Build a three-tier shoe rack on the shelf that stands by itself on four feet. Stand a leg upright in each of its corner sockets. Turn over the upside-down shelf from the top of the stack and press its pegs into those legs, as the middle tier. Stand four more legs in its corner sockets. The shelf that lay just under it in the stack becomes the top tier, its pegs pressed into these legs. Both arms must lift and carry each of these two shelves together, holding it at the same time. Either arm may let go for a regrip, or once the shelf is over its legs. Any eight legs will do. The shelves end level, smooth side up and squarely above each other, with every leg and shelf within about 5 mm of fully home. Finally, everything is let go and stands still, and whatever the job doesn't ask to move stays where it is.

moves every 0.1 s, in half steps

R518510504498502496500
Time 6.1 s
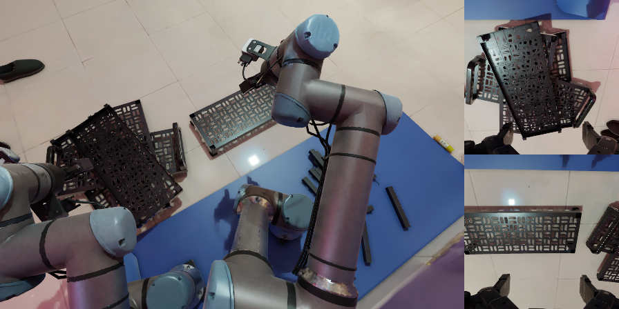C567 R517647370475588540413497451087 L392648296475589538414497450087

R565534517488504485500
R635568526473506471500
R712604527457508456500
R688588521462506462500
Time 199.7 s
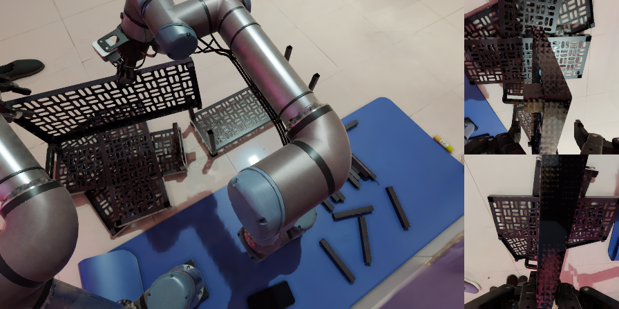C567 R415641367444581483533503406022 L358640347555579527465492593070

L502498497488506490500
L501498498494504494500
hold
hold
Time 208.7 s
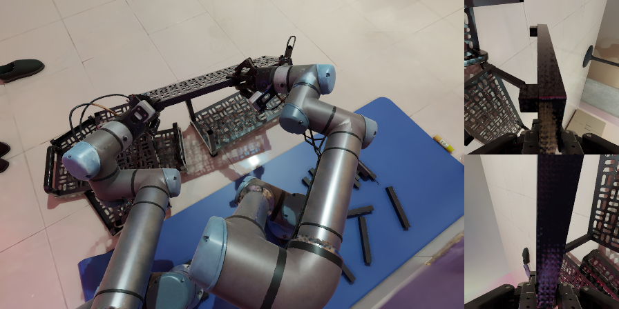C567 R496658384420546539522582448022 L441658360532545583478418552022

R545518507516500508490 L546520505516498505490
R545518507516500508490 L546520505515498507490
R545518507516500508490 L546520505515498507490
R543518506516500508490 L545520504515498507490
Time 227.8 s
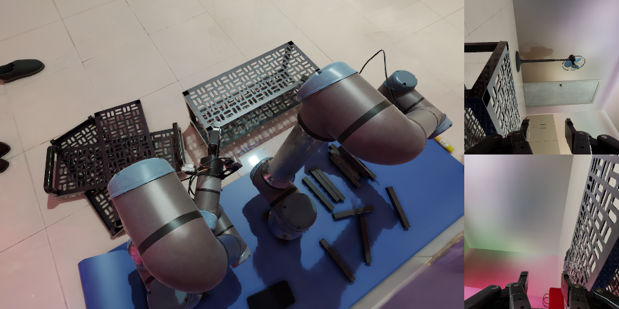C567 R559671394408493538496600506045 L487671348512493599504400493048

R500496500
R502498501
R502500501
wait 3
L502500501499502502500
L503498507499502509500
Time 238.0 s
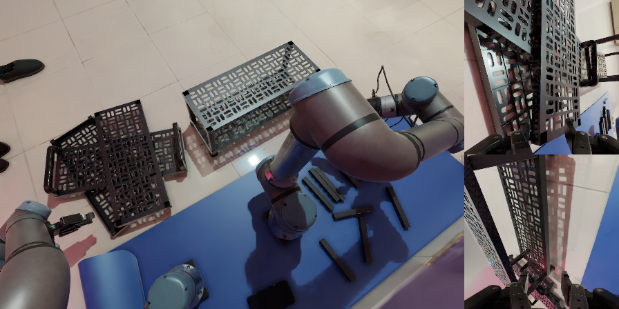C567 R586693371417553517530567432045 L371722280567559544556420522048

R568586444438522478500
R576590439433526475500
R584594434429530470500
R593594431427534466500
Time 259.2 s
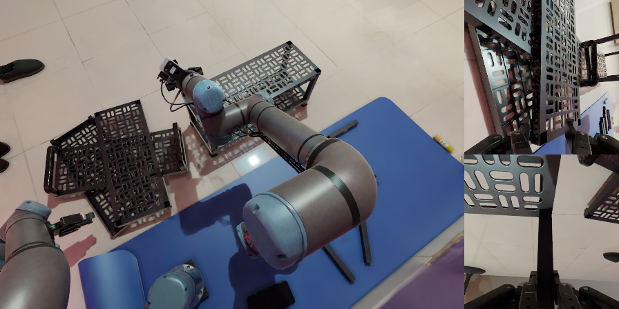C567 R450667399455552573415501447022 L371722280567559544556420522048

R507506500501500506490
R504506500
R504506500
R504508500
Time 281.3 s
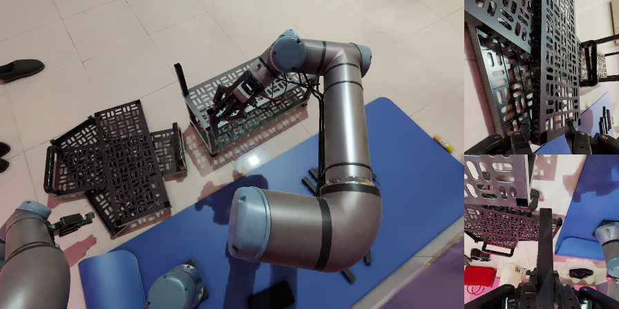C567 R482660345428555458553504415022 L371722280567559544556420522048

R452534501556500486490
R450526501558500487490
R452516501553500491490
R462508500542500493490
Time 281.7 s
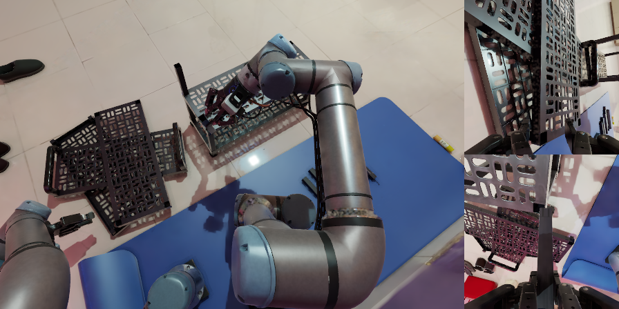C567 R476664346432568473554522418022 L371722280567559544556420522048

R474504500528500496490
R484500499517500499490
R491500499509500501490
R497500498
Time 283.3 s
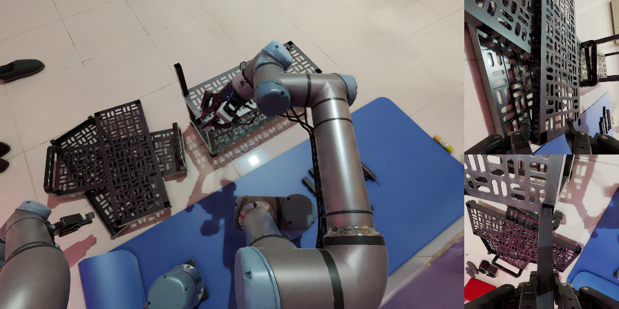C567 R474666345432571480554529421022 L371722280567559544556420522048

R500506500
R500504500
R499502497
R498502496
R498500496497500501490
R498498496494500501490
R499496502487500501490
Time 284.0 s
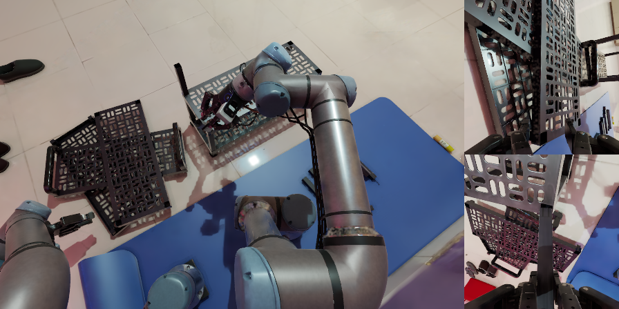C567 R474667345432571480554529421022 L371722280567559544556420522048

R500494507482500503490
R503492514478500505490
R504492519475500506490
R504494517478500505490
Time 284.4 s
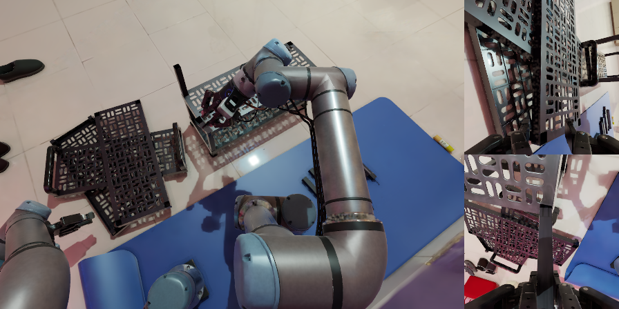C567 R474666346431567474553523418022 L371722280567559544556420522048

R504494517478500505490
R504494517481500504490
R504496517481500504490
R503496514483500504490
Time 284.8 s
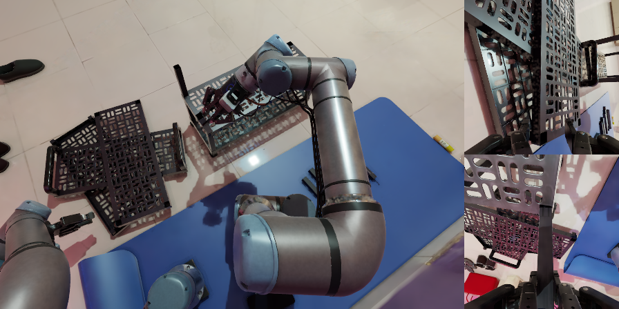C567 R474666348430564468553517417022 L371722280567559544556420522048

R503496514486500503490
R503498514486500503490
R503498514486500503490
R501498513486500503490
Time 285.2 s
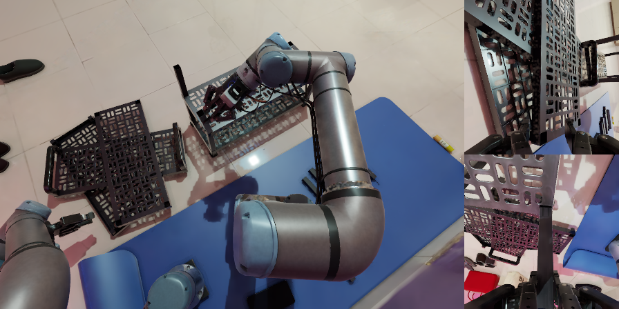C567 R475665350429560464553512416022 L371722280567559544556420522048

R503498511489500503490
R502498508492500502490
R502498508492500502490
R502500508492500502490
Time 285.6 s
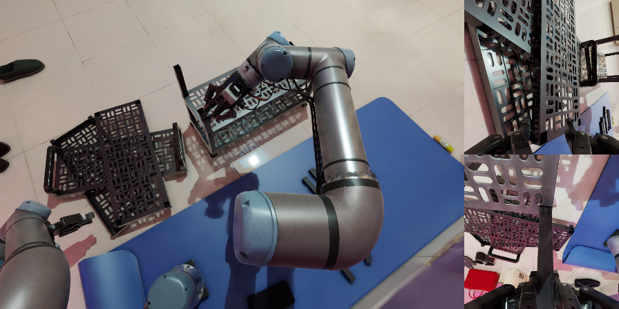C567 R475665351428558462553510415022 L371722280567559544556420522048

R502500508492500502490
R502500508492500502490
R502500508492500502490
R500500507492500502490
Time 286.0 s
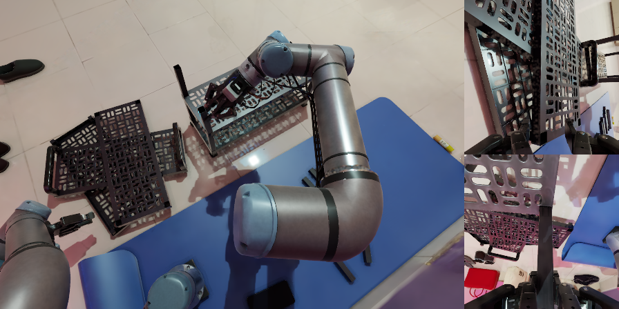C567 R475665352428556460552507415022 L371722280567559544556420522048

R500502507492500502490
R500502507492500502490
R501502506492500502490
R503502507493500500490
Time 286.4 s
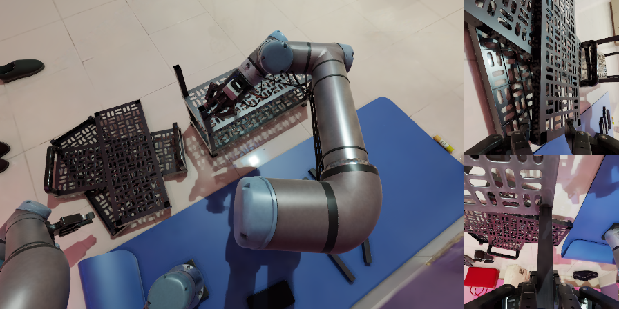C567 R475666352427554458552505415022 L371722280567559544556420522048

R503502507494500501490
R501502506
R501502503
hold
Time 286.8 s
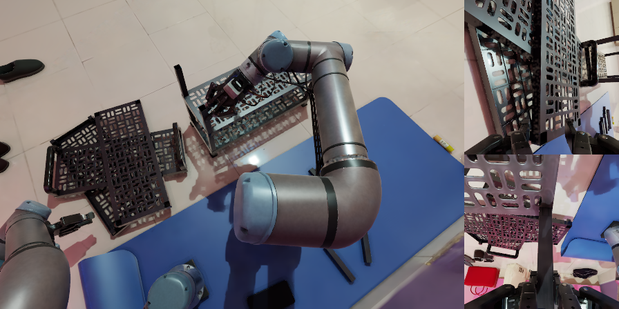C567 R475666353427553457552503415022 L371722280567559544556420522048

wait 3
R501502506497500501490
R504502509
R505504510494500501490
R504504509
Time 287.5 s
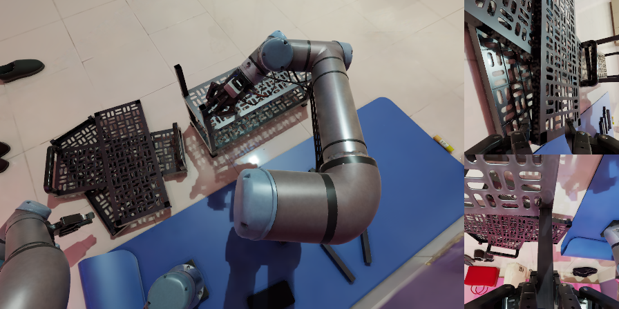C567 R476666354427552456552502415022 L371722280567559544556420522048

R504504509
R504504509496500500490
R504506509
R505506508
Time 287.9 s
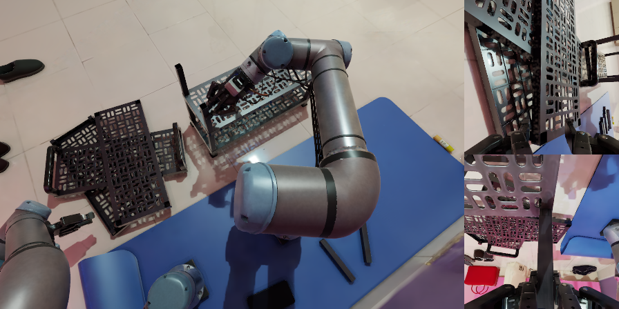C567 R476667355427551455552501415022 L371722280567559544556420522048

R505506508497500501490
R503506507
R503504507
R503504507
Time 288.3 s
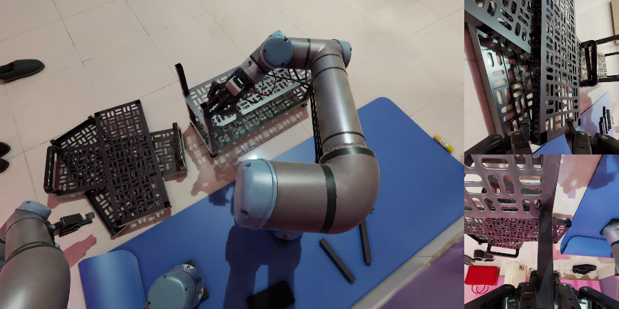C567 R476668356426551455552500415022 L371722280567559544556420522048

R501504506
R501506506497500501490
R501504506
R501506506
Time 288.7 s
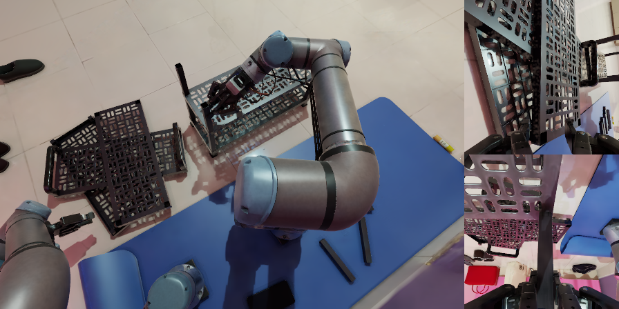C567 R477668356426550454552499415022 L371722280567559544556420522048

R502506504
R502506504
R501506503
R501506503
R501506503
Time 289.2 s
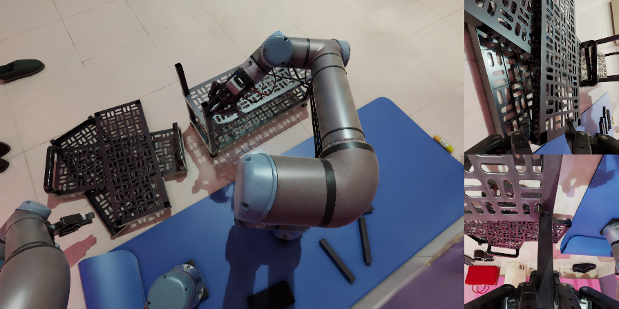C567 R477669357426550454552499415022 L371722280567559544556420522048

R500506500
R500504500
hold
hold
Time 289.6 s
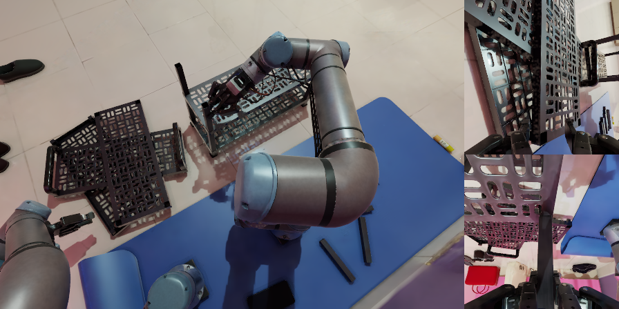C567 R477669357426550454552499415022 L371722280567559544556420522048

hold
R500500500500500500518
R500500500500500500518
R500500500500500500518
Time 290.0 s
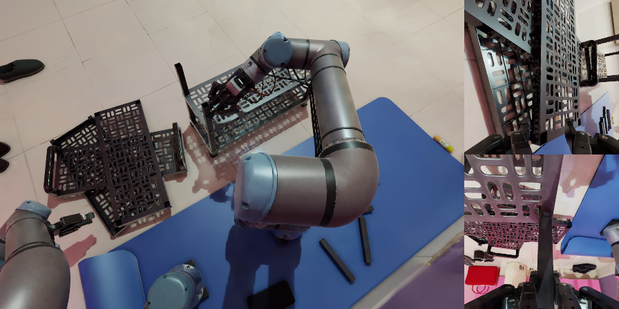C567 R477670357426550454552499415022 L371722280567559544556420522048

R500500500500500500518
R500500500500500500517
hold
hold
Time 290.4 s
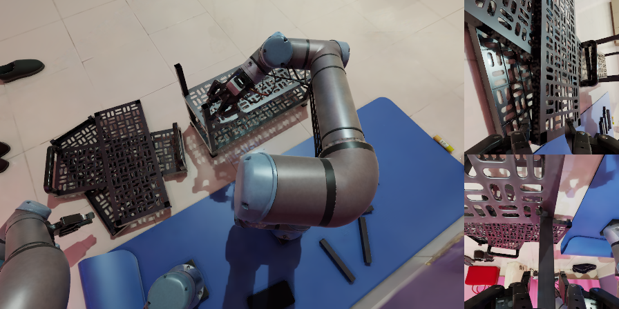C567 R477670357426550454552499415039 L371722280567559544556420522048

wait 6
R507490504
R514482508
R517478511
R522472514
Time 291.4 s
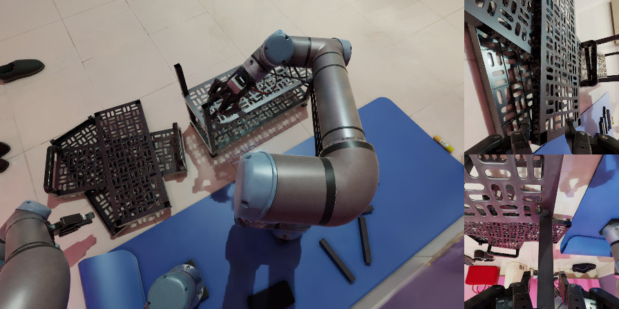C567 R478668358426550454552499415039 L371722280567559544556420522048

R525468516
R527466517
R529464518
R529464518
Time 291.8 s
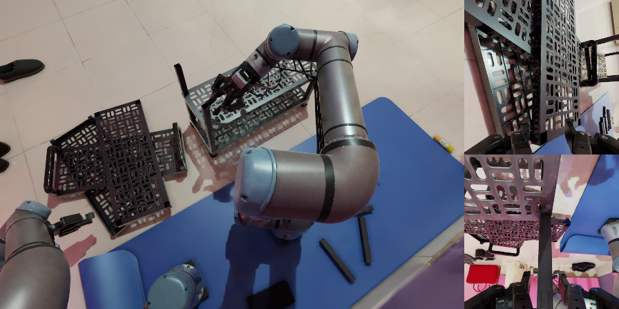C567 R481664359426550454552499415039 L371722280567559544556420522048

R529462518
R525468516
R519476512
R512486507
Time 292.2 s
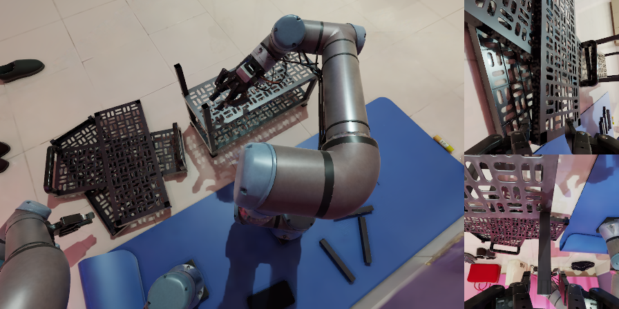C567 R484660361426550454552499415039 L371722280567559544556420522048

R507492504
R503496502
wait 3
R504504500499500497500
R514516497498500492500
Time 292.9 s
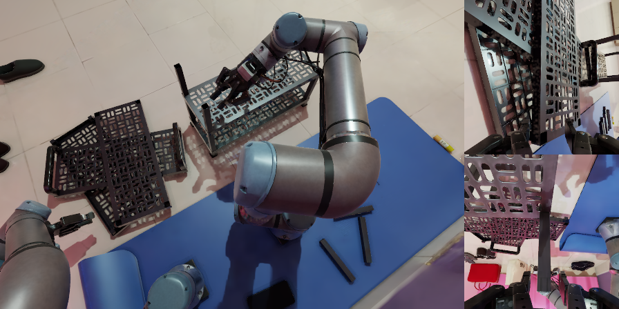C567 R485660362426550454552499415039 L371722280567559544556420522048

R529536492493502484500
R547562485491504473500
R569588477486508463500
R592612470483512452500
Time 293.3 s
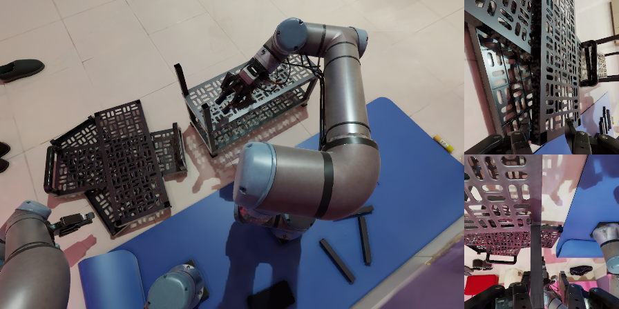C567 R490666360431555453551491414039 L371722280567559544556420522048

R612634464481518441500
R633652458478524430500
R651664455477530420500
R666672450478536411500
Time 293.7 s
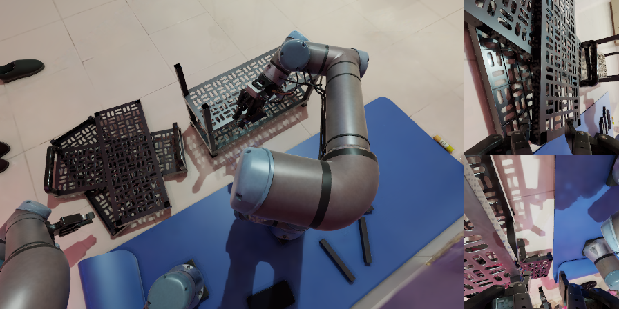C567 R505684356444568453538471412039 L371722280567559544556420522048

R679676447480542405500
R689674444483548399500
R695668438485554396500
R697656434489560394500
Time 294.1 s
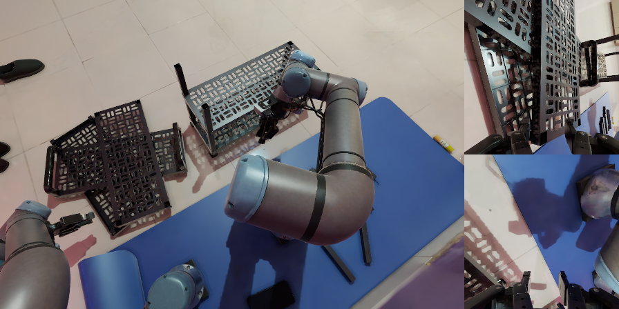C567 R527705349467583455505454411039 L371722280567559544556420522048

R696642432494564393500
R691626428498568395500
R682610425501568397500
R671592423505568402500
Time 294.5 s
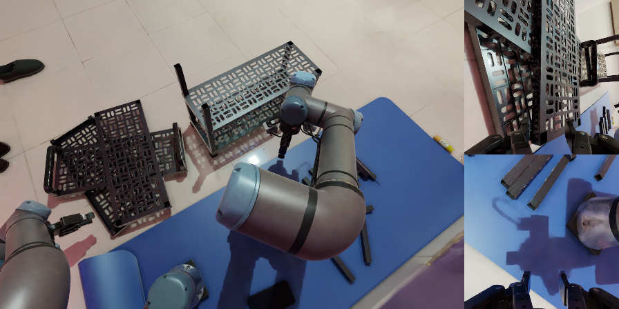C567 R550721341495591459462460417039 L371722280567559544556420522048

R655574422506564407500
R637558425509560414500
R617544429510554424500
R596532437511546434500
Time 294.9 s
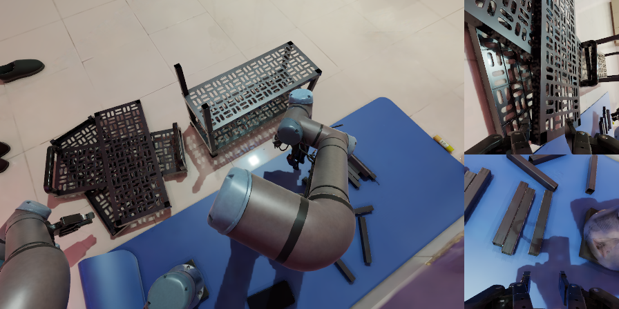C567 R568729332518590460431482430039 L371722280567559544556420522048

R575522448510538447500
R552514462507528462500
R532508475506518475500
R518504486504510486500
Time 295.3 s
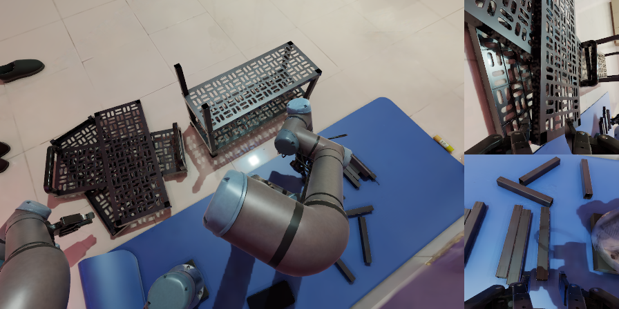C567 R575730327528587460421497438039 L371722280567559544556420522048

R508504491503506492500
R503502495
hold
hold
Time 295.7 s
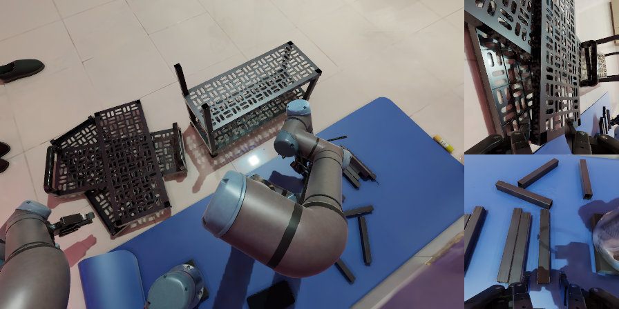C567 R576731326530586460420500440039 L371722280567559544556420522048

hold
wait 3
R504510498
R514532492
R526560481
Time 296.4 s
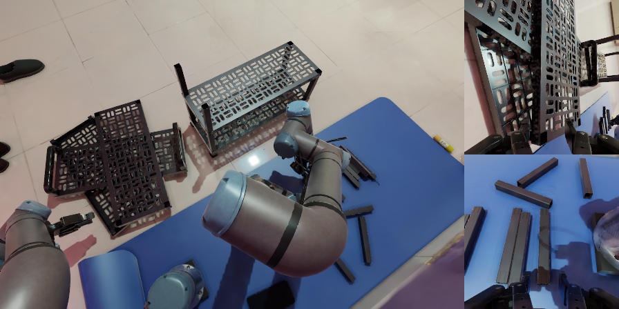C567 R576732326530587460420501441039 L371722280567559544556420522048

R535586467499498502500
R536598454
R531596446
R524576451
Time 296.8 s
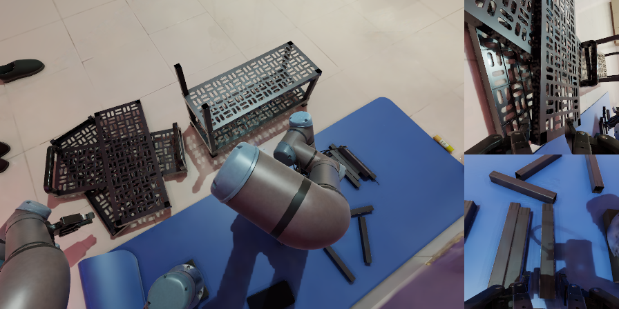C567 R581743321530587460420500440039 L371722280567559544556420522048

R515552465
R508530476
R503516488
R501508494
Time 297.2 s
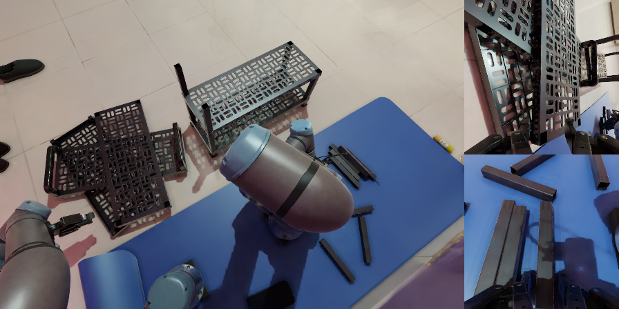C567 R582748318530587460420500440039 L371722280567559544556420522048

R501504498
R501502498
hold
R500500500500500500461
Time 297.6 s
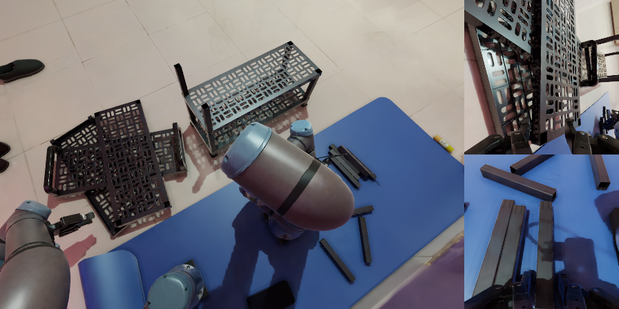C567 R582748318530587460420500440039 L371722280567559544556420522048

R500498500500500500461
R500498500500500500461
hold
R500498500500500500469
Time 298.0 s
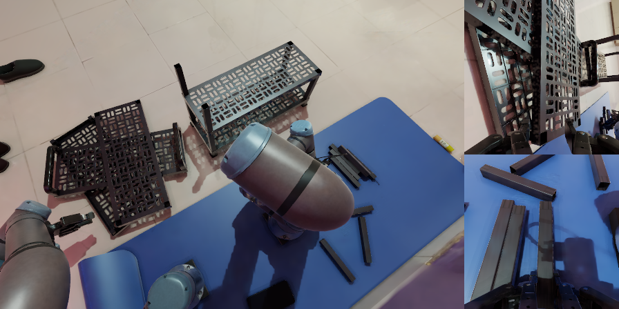C567 R582748318530587460420500440022 L371722280567559544556420522048

R500500500500500500478
R502500501500500500478
R502500501500500500478
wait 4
R500488500
R500476500
R498464499
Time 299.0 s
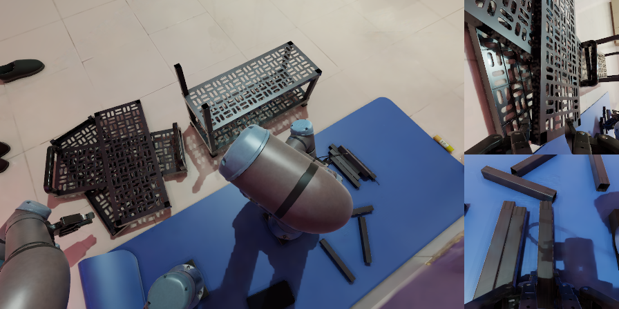C567 R582748318530587460420500440022 L371722280567559544556420522048

R498456499
R498454499
R498452499
R498450499
